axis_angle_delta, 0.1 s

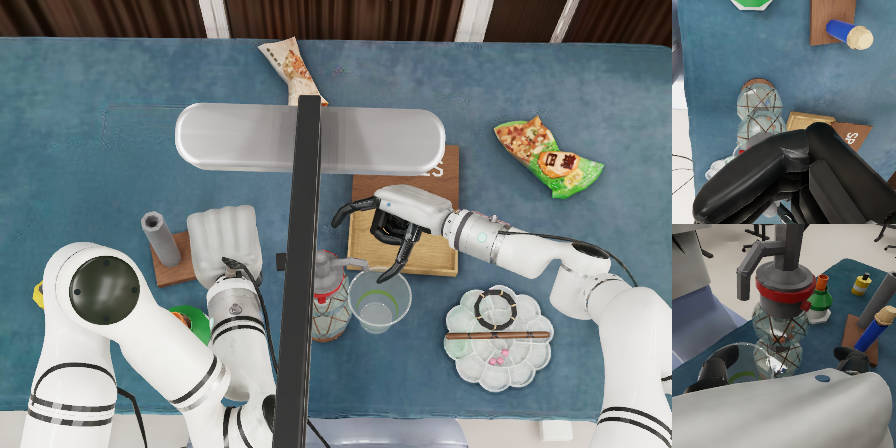R 438 -52 165, -52 71 -47, 78 62 8, 97, tips -2 75 139, -10 161 145, -18 70 92, -34 75 80, -51 77 69. L 387 91 278, 21 -24 -95, 97 19 16, 37, tips -1 95 122, 17 128 147, 20 69 88, 37 74 78, 53 77 69. Camera 7 -18 1209, 42 0 -91, 0 -100 0

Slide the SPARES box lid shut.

right position: 1.0 -0.9 0.1; rotation: 0.10 -0.66 -0.74 5.2; gripper: 9.6; thumb: 0.0 0.1 0.0; index: 0.0 -0.1 0.0
left position: 0.8 2.2 -1.8; rotation: -0.63 0.77 -0.04 1.2; gripper: 4.4; thumb: 0.0 0.0 -0.1; index: 0.0 -0.1 0.0
